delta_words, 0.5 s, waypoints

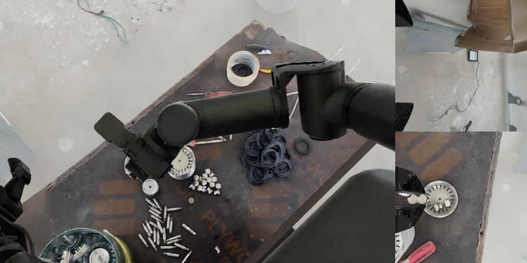R -142 888 200, -19 97 15, 62 0 78, 15. L -450 746 145, -51 57 64, 78 0 62, 105. Camera 995, 0 95 31, 100 0 0

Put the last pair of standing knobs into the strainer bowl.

R left 24 down 41 away 5 tipaway 1 ccw 1 tipleft 1 close 15
